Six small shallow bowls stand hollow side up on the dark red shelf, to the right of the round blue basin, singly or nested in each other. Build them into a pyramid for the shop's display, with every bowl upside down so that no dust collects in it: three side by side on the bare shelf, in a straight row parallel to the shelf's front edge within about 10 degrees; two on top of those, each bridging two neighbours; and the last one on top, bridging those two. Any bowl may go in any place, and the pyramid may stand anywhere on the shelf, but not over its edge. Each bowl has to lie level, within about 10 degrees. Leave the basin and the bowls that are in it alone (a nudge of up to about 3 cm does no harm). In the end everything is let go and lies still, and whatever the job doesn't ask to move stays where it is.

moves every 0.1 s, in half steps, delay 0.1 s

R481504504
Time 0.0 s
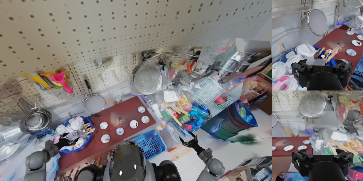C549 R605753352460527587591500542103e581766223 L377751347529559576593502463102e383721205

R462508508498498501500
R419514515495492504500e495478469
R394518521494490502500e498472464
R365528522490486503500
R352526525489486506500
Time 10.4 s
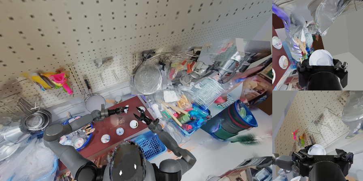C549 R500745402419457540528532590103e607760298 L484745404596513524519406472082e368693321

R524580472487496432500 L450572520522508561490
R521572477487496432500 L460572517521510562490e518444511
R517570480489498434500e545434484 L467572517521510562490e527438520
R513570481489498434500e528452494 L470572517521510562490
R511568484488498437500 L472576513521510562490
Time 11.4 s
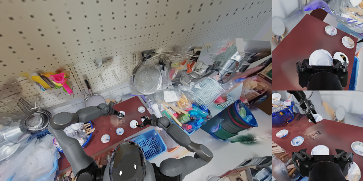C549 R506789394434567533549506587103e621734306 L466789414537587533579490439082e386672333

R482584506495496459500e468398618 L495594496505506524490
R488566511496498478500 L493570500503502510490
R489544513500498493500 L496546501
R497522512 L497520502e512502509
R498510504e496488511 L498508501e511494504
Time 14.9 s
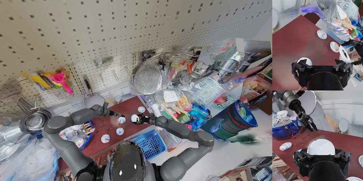C549 R498774398412535534541517589095e623714316 L469773406573564524565443450101e374677324

R517410513508502561490 L505414486479488438500
R516414511509502560490 L509416486481488437500
R509410513509502560490 L513416483478488437500e481532484
R501410512509500560490 L517416483478490437500e488528491
R489406516510500557490e465576516 L528414484481490440500
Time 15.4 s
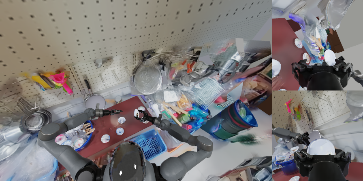C549 R500748401409479535528530591095e621726313 L473748403595517524524408469101e367686318

R481406521508500554490e454586519 L540416483479490441500
R469414523506500545490 L557426490483494450500
R462430523505500534490 L565446497487496462500
R466454515503500518490 L557468500493500480500
R473474510e479524508 L544484502e508518514
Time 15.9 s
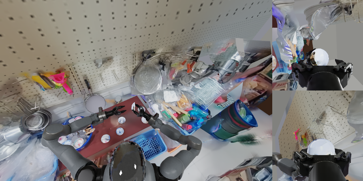C549 R492729406421448533517533593095e612739319 L486732402594484530489402482101e368692321

R488488507e492516499 L521496505e500516503
R497492502 L506498501
hold
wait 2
L511498504
L523494511
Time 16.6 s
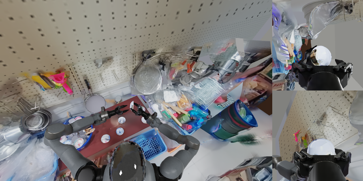C549 R491728407421448533517533593095e610742320 L489731403594484530489402482101e370694324

L539488516
L547488520
L545490517e514516519
L538492514e509520513
L523494511
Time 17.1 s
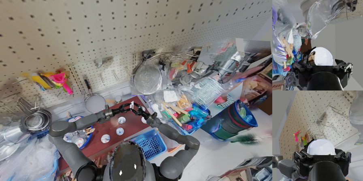C549 R491728407421448533517533593095e610742319 L499729406594484530489402483101e373695327

L516496508
L506500505
L502500503
L501500502501500502475
L501500502501500502475
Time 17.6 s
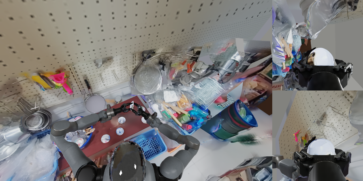C549 R491728407421448533517533593095e610742319 L501729407594484530489402482092e374696329

L500498503501500502481
L500498503500500500489
L500500503500500500489
L501500502500500500489
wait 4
R502502499500498500514
R503504498500498500509
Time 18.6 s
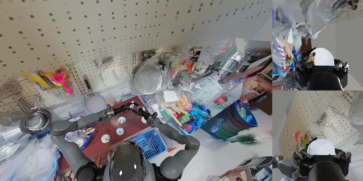C549 R491728407421448533517533593095e610741319 L501729407594484529489402482089e374696328

R503504498502500499507 L483504497
L470508490
R515508497 L451536494505502516490e473504470
R524518492e508516474 L445560496510504530490e475494469
R529546499488512491500e524510455 L450574517516506545490
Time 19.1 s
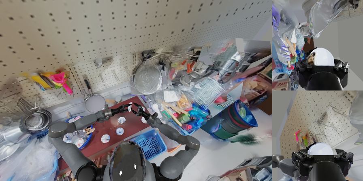C549 R493730405421448532517532593102e612741317 L493735406596493528499402478089e372695326

R527568510477522482500 L466590525518508559490
R521580519467528472500 L479586533521510562490
R514582529461534467500 L487584529521510562490
R515572531461536467500e531474465 L494582529522510563490
R516562528462534466500e519484479 L497578527520510565490
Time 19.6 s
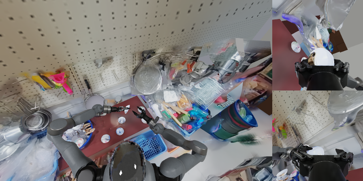C549 R499752413426484565552549570102e619738309 L487758413588541523547422460089e377685329

R520556530461536467500 L501578524519510563490
R521550532462536466500 L501580524521512562490
R517546530462536466500 L499586523520512565490e587444548
R515546531461536467500 L501588522520510565490e601446550
R511546532462534468500 L500594520521510562490
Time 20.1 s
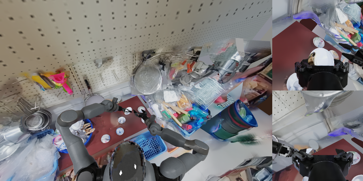C549 R507771422456534583586544526102e616736314 L487779421554579529576468444089e394675340

R516546538463536467500e424530583 L499604516519512560490
R522552543462536466500e406534589 L500602510512508543490
R522556546461536467500 L500594507506506525490
R528562551462538466500 L490572507502502513490
R530568555463538467500 L494550502
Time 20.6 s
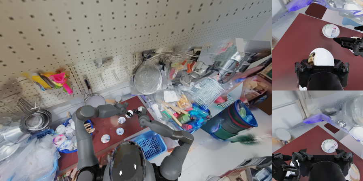C549 R514787430500570571597516484102e597741333 L487802423529589534578499437089e413675349

R528572551472528476500 L497520502
R528570549480520483500 L494510499
R528558534490512490500
R516540525498506497500
R507520512e499490506
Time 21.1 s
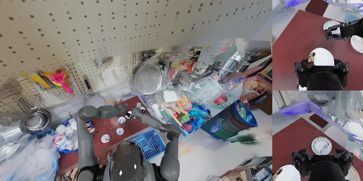C549 R520801440520578559595499469102e580741344 L487805424528589535578500437089e415678351

R502508503e500488507
R501496504
R502496503
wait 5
R503508508 L500512497
R508516514 L502522496
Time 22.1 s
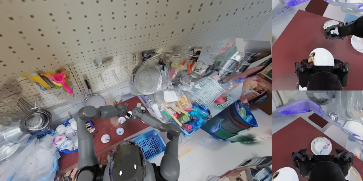C549 R520803440520579559595500468102e579740345 L487805424528589535578500437089e415679351

R513526521 L500530497
R511536524 L500528503
R508536521 L498522504
R507530517e492494506 L498514504
R503520510e495490506 L499506506
